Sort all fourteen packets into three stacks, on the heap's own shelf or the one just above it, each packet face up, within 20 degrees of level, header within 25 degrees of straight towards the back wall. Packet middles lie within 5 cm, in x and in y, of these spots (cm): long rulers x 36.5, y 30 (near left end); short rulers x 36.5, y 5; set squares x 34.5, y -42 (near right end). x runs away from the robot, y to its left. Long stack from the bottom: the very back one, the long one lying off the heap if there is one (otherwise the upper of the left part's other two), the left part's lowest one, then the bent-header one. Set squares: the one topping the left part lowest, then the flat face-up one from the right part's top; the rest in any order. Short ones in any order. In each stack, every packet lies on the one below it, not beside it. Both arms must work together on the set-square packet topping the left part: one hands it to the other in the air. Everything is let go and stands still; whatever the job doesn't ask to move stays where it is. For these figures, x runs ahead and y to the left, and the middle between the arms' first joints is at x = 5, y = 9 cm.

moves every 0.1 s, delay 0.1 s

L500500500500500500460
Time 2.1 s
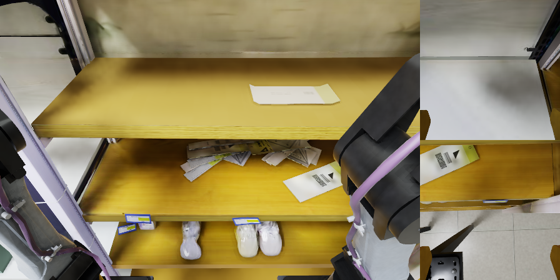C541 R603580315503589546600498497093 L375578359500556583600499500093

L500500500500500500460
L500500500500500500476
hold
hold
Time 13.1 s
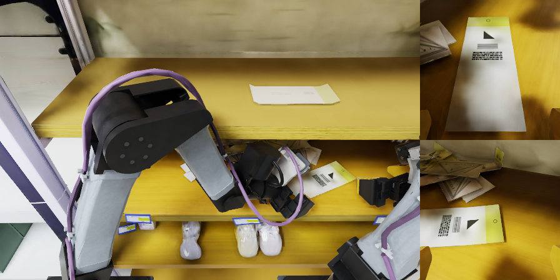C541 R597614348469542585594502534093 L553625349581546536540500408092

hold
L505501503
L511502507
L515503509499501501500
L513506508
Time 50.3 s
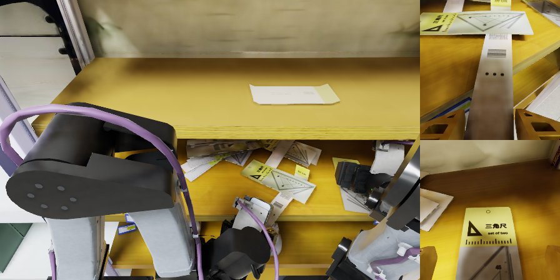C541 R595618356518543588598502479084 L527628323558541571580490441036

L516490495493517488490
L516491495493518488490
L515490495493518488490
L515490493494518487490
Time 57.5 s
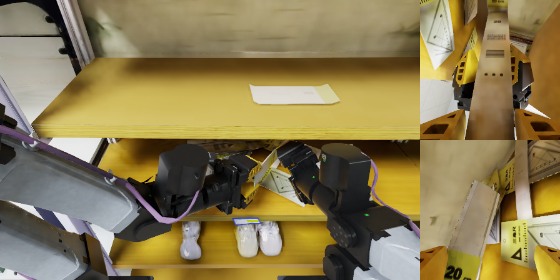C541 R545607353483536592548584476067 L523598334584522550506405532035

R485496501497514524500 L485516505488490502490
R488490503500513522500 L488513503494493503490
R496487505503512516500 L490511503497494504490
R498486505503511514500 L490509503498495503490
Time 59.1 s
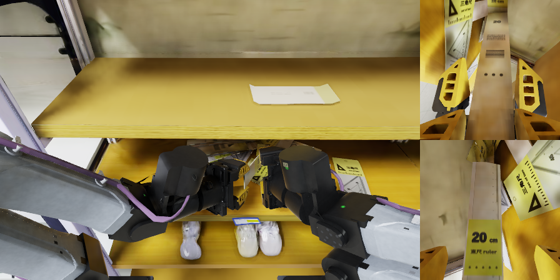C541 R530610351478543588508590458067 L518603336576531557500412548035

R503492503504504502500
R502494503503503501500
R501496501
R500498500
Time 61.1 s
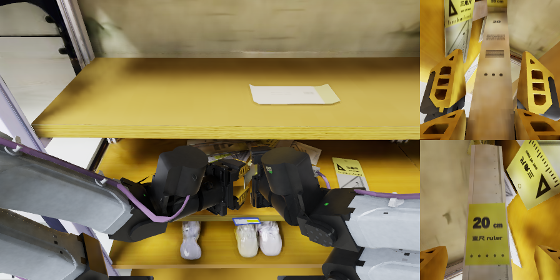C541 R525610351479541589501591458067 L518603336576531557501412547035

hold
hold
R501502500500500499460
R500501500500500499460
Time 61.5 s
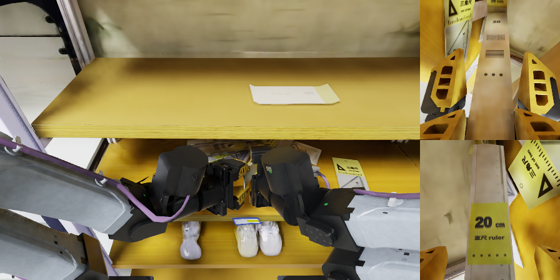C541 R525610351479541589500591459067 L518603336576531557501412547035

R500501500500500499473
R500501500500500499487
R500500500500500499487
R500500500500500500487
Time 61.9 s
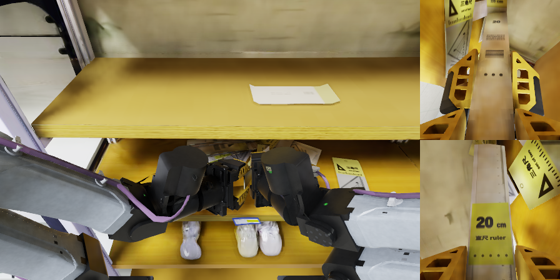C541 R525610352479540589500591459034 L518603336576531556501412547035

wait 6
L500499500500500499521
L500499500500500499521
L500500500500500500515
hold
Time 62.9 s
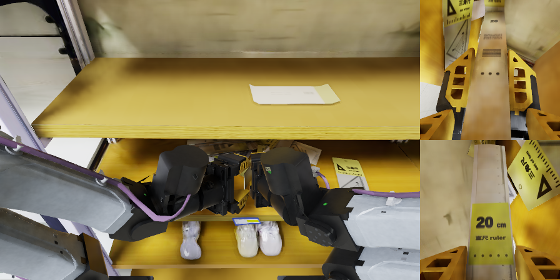C541 R525610352479541589500591458034 L518603336577531557501412547054

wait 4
R505499498 L490503503
R509498496 L481505507
R502487499504497493490 L471508509505500506500
R495484501506495485490 L465512506510502513500
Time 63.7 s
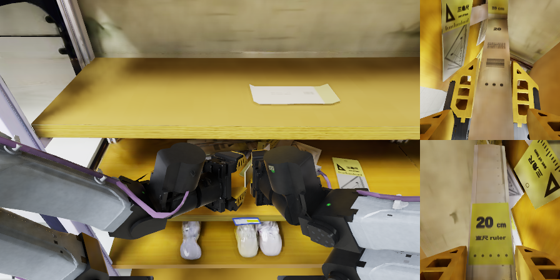C541 R525608352479538590499592461034 L517603338576531557500412547055

R489486503506494477490 L464516502513503519500
R488485504507494475490 L463523501513503525500
R490494503505495472490 L461529500512503528500
R492498502505495471490 L459532500511503529500
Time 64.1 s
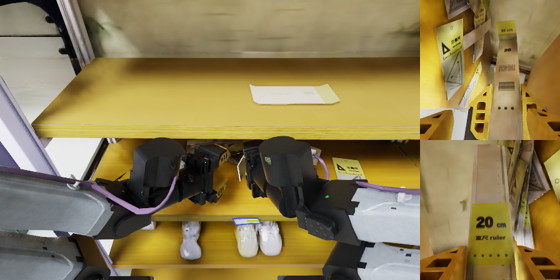C541 R520600353477533591516594470034 L506601343571529564509406533055

R491504501505495471490 L459532499511503530500
R491507500505495471490 L460531497511503530500
R490510500506495472490 L461529496511504530500
R489509500507495474490 L461528495511503529500
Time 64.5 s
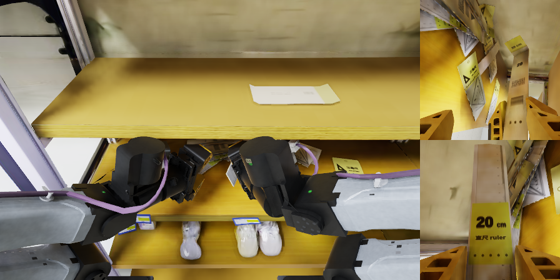C541 R515602352479536591544587476034 L494603346562534571531407518055

R488508501508495475490 L461529495510503530500
R487507502509494475490 L462529495509503530500
R487506505508494476490 L462529495507503531500
R488505507508494476490 L462530495506503531500
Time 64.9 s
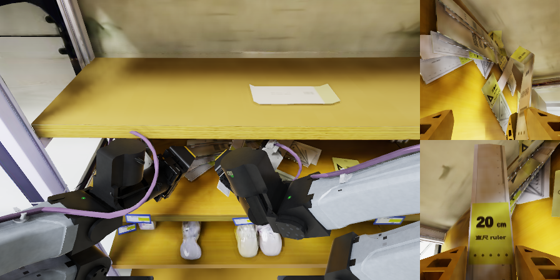C541 R510607352480537591567573485034 L482605348552536578552415505055

R487504510507494476490 L463530493505503531500
R486504511506493476490 L464531493504503532500
R486505511505493475490 L466529492502504531500
R486506510504492474490 L466528492501504531500
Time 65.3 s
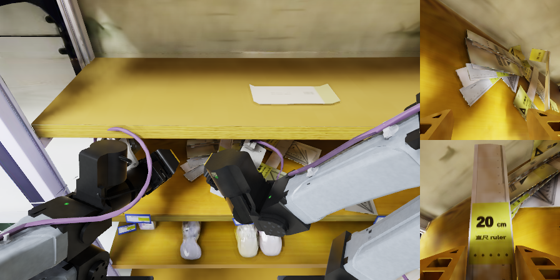C541 R505609354481536591583556495034 L470606350539539583573431498055

R486508506504492474490 L466527491500504531500
R486509502504492474490 L467526491500504531500
R485509496505492473490 L467529491498504530500
R484509492506493473490 L467531491495504530500
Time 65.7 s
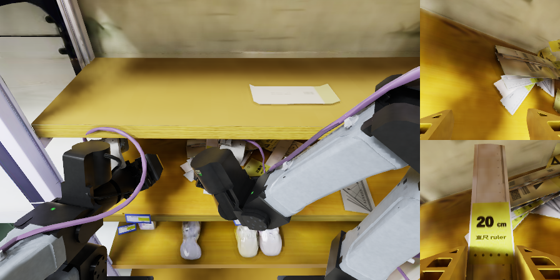C541 R498611356480538591594535506034 L458608351525542587589455496055

R485510496506494473490 L469539490491505528500
R486512501505495473490 L472545488487506526500
R490516516502496474490 L483541488487506518500
R492520526499497476490 L495531489490506510500
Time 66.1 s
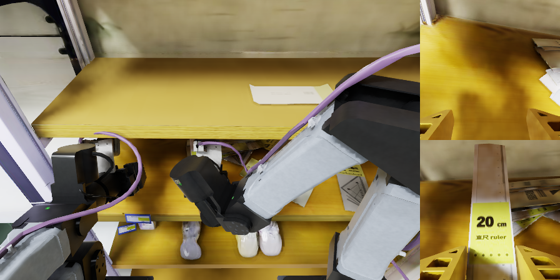C541 R491613355481538591598511517034 L447614351511551585598480500055

R498521530497498480490 L503518491495506504500
R502523529495498483490 L503515491496504501500
R504523522493496487490 L503515492496503500500
R503523518493496489490 L503515492496502499500
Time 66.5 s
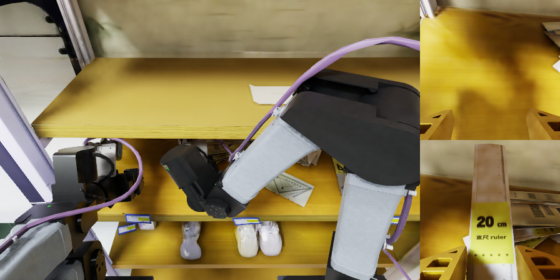C541 R488616364486539591598495517034 L446617350510555583599487497055

R505523515492496491490 L502512493496501499500
R505524513492497491490 L501506495
R505519508493497493490 L500503497
R504518502494498494490 L500503498
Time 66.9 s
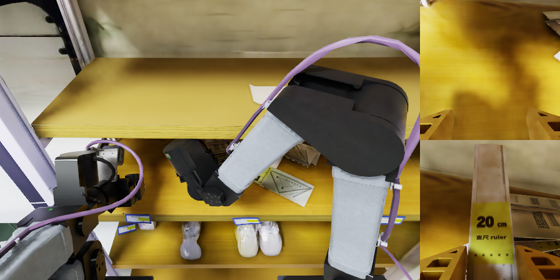C541 R488618370486543589598491519034 L446620348512557581599486496055

R505521498492498494490 L500502499
R505524498489499494490 L500502499
R506527498487499494490
R507529498486500494490
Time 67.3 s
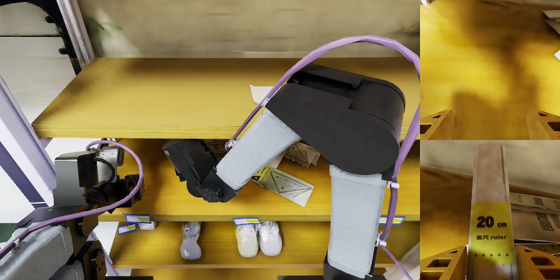C541 R487619371485546588597489522034 L446620348512557581599486496055

R509528497487500495490
R509528496489501496490
R509527496491501497490
R508527496493501497490
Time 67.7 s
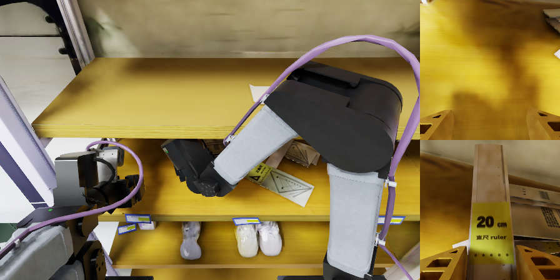C541 R487622371486552585596488523034 L446620348512558581599486496055

R508526497494501498490
R508521497495502499490
R507517498496502499490
R507514498496502500490
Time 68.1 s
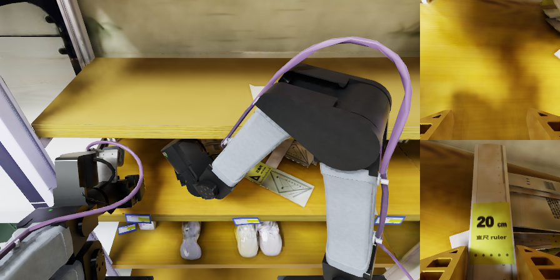C541 R487626371487554583596486524034 L446620348512558581599486496055

R507514498496502500490
R507513498496502500490
R507513498496502500490
R507512498497501500490
R506510498497501499490
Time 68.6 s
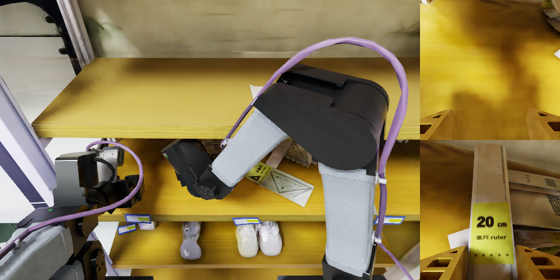C541 R488627371487555583596487523034 L446620348512558581599486496055

R505507498
R504506497
R504505497
R504505497
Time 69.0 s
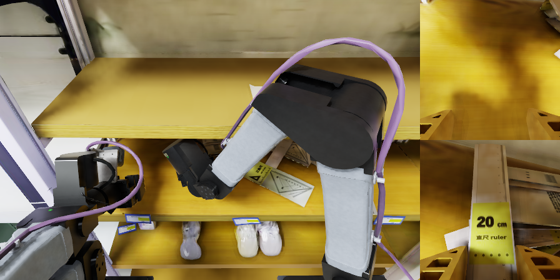C541 R488628371488555582597488522034 L446620348512558581599486496055

R503505497
R503505497
R503505498
R503505498
R503504498
R503504498
R503504498
R503504498
R503504498
R502504498
R502503499
R502503499
R501502499
R502502494
R502502490
R502501485498500499490
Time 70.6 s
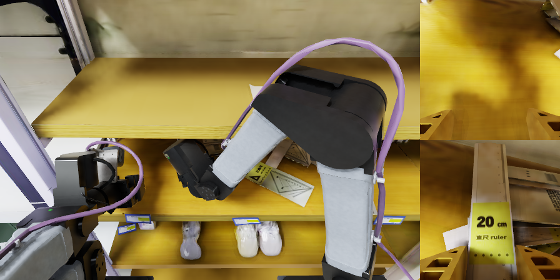C541 R489628371488556582597488522034 L446620348512558581599486496055

R501498481
R500496478
R500494476498499500490
R499493476
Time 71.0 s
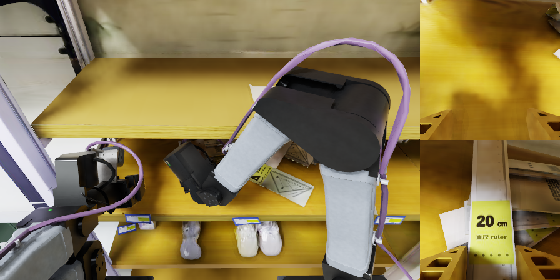C541 R490630366489557581597488522034 L446620348512558581599486496055

R499492477
R498492477499499500490
R498491477
R498490478499500500490
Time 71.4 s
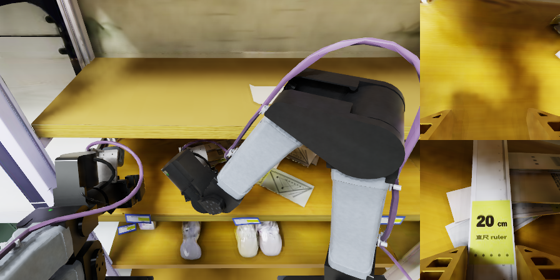C541 R491630360489559580597488523034 L446620348512558581599486496055

R498489478
R497488479
R497487479501500502490
R497486480501500502490
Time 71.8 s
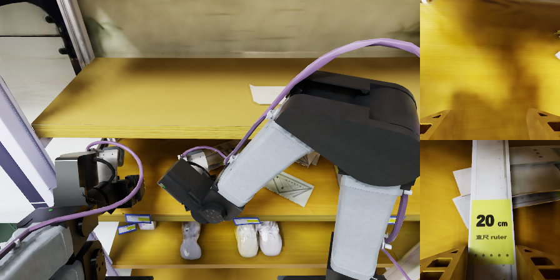C541 R492630353490562578596486523034 L446620348512558581599486496055

R497486480
R496485481501500502490
R496485481501500503490
R496484481501500503490
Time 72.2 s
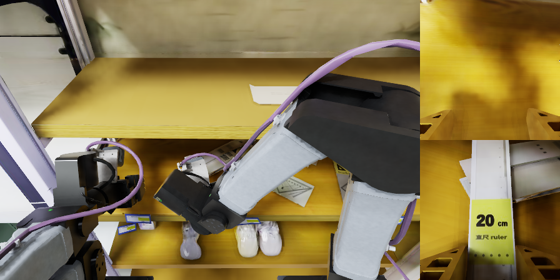C541 R492630347491563577596485524034 L446620348512558581599486496055

R496484481501501504490
R496484480501501504490
R496484481502501504490
R495484487502500504490
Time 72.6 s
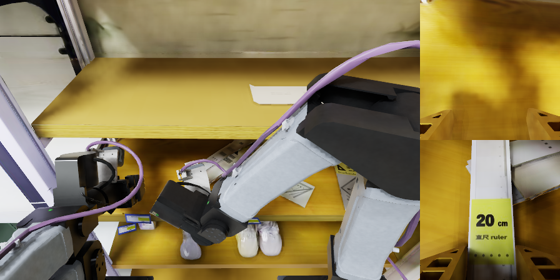C541 R493630341492565575596485524034 L446620348512558581599486496055

R494484489503500504490
R494484490502500505490
R493484489502500505490
R492484492502500505490
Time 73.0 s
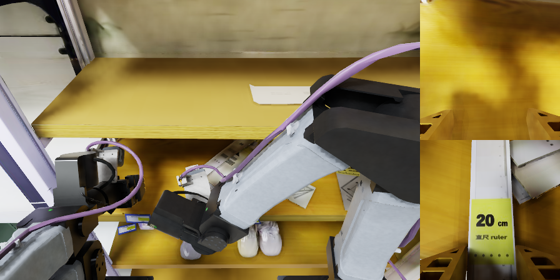C541 R494630337493566575596484524034 L446620348512558581599486496055

R492484492502500506490
R491484492502500506490
R490483490502499506490
R490483491502499506490
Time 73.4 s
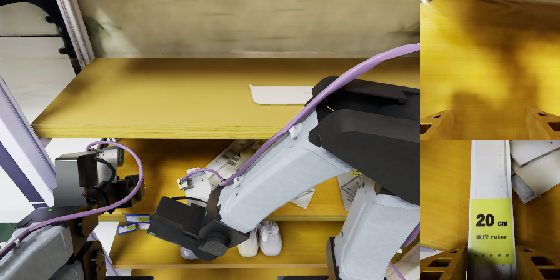C541 R495630334494566575596483523034 L446620348512558581599486496055

R489483494502499506490
R488484497502499506490
R487484498502499507490
R487484498502499506490
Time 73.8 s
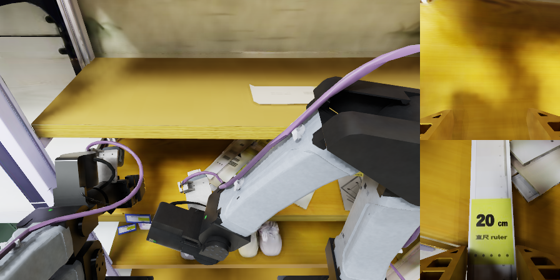C541 R495630333494566575596483523034 L446620348512558581599486496055

R487484498502499506490
R487484500502499507490
R486485502503500507490
R487487503503500507490
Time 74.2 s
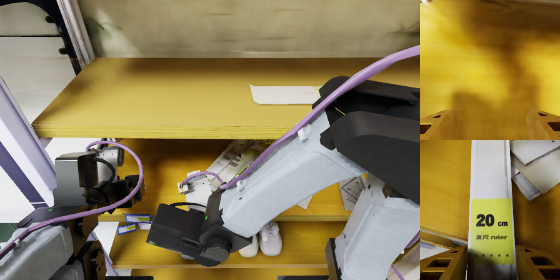C541 R496629332493567574595482524034 L446620348512558581599486496055

R490491503502500505490
R495494503502501503490
R497496503
R498497502
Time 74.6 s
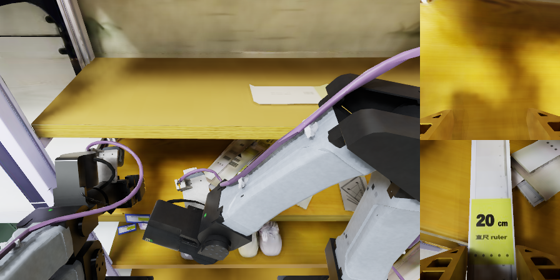C541 R493627332491566575596486524034 L446620348512558581599486496055

R500498502
R500499502
R500499502
hold
hold
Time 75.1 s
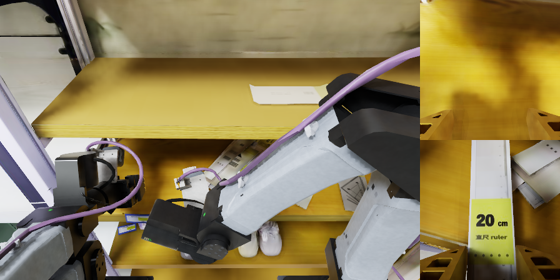C541 R493626332491565575596487524034 L446620348512558581599486496055

hold
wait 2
R498499503
R497497506
R496492506
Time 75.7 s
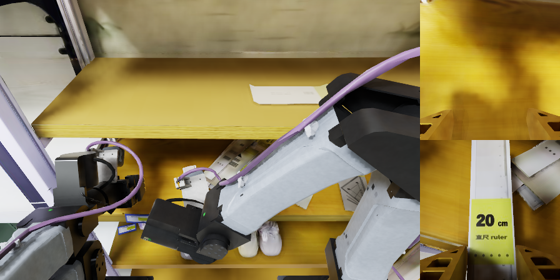C541 R492625332490564576596487523034 L446620348512558581599486496055

R497489506
R500486505
R503485503499498497490
R505483501499498496490
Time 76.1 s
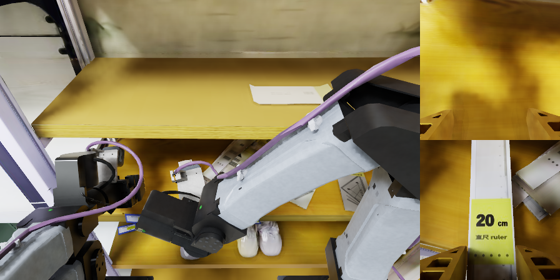C541 R489622334488563577597491522034 L446620348512558581599486496055

R507484500499498495490
R518483507506499491490
R529481515512501488490
R529486515512501488490
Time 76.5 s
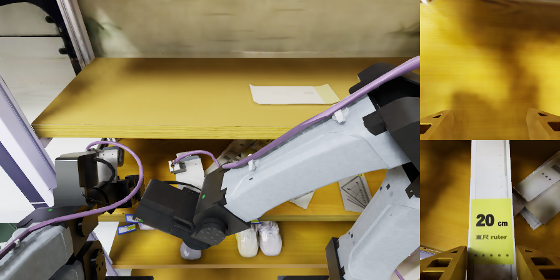C541 R489615335487561579597492522034 L446620348512558581599486496055

R539494517512503485490
R543500519512503484490
R545501521512504484490
R544499523512506485490 L500498500501501500500
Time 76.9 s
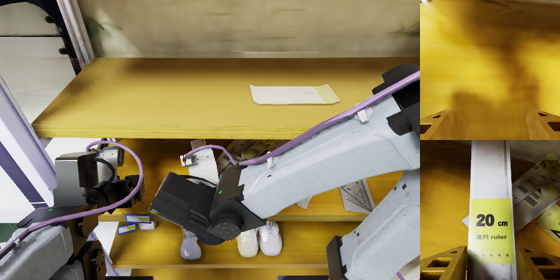C541 R500612341497551586596479516034 L446620348512558581599486496055

R542497523512507486490 L500497501502502501500
R539498521511507487490 L500497501503502501500
R539496521512507485490 L500495502504504501500
R538492523512508484490 L501493503506505501500
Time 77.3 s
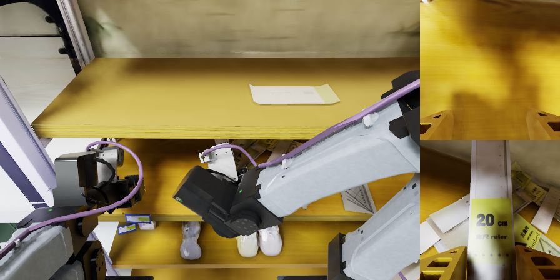C541 R512612348510541591594466505034 L446620348511558581599486496055

R530492519510506486490 L503492503506506501500
R531490518510507487490 L506490504508509502500
R534490517509507487490 L507487505510511502500
R528493513507505490490 L506487504509510502500
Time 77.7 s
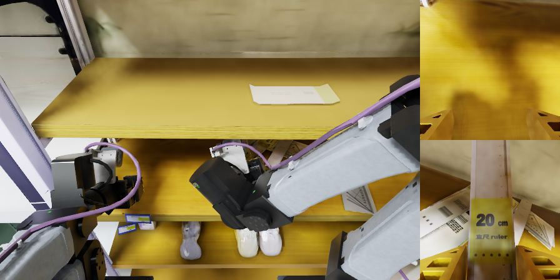C541 R522609355523529593589455492034 L445620348513556582599487493055

R531495508506505494490 L508486505510511502500
R534496505507505498490 L510486505511513503500
R536498504506505499490 L510487505510513503500
R538497502506505503490 L512489505510514503500
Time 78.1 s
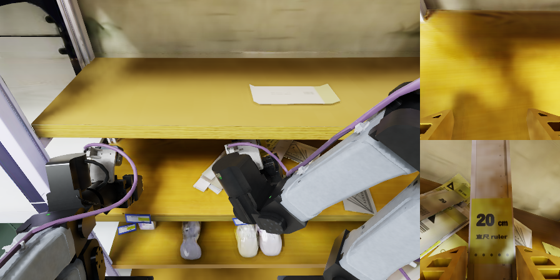C541 R534609358532521592585451482034 L446618350517551585598490486055

R536495501507503507490 L515490506509516503500
R540498499507503509490 L516491506509517503500
R524500499505499507490 L513491504508513502500
R520502504503496508490 L515490506509514501500
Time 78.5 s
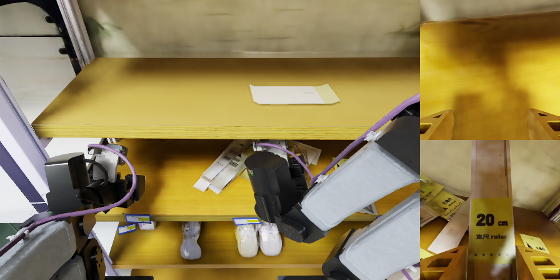C541 R549608358543517589584456468034 L449617351525547584597492475055

R522504509502494509490 L519490507509516501500
R531508511500495510490 L521493508508517501500
R527512516497492511490 L525492510510518500500
R519514522495488512490 L527488513512518499500
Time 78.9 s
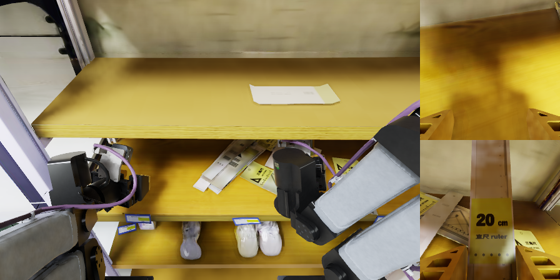C541 R562610360548519586585464461034 L452618353534546582594493466055

R509514521495486511490 L526487512512516499500
R506517523493484512490 L528483513514514498500
R507521527491484514490 L530480515515513496500
R508523524490485514490 L539476514516514493500
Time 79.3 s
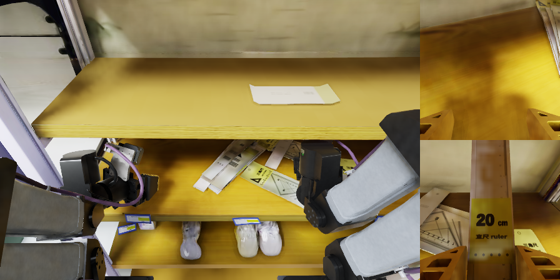C541 R572612365545527585588472462034 L458620356545543579588493454055

R504525519489484514490 L544473512516514490500
R492521512492484512490 L533472509515510491500
R490518509493486511490 L532473505513507494500
R490516508494488510490 L535478501509506496500
